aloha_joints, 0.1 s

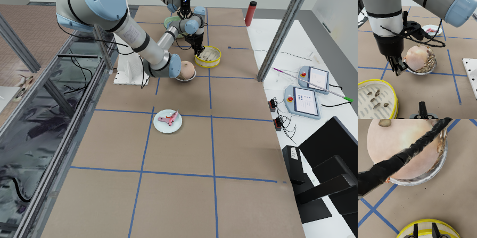R joints 30 -22 68 -95 110 205, 489 95 133, 3 0 -100, -69 73 -2, 26. L joints -50 -94 -112 -156 -136 -4, 388 269 277, 5 -71 -71, -100 -7 0, 0. Camera 422 -1139 995, -3 58 -82, 100 6 0
[-0.872, -1.641, -1.947, -2.727, -2.371, -0.067, 0.00, 0.532, -0.388, 1.187, -1.652, 1.913, 3.573, 0.30]

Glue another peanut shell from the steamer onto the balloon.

[-0.872, -1.641, -1.948, -2.727, -2.371, -0.067, 0.00, 0.515, -0.203, 0.802, -1.431, 1.892, 3.854, 0.30]
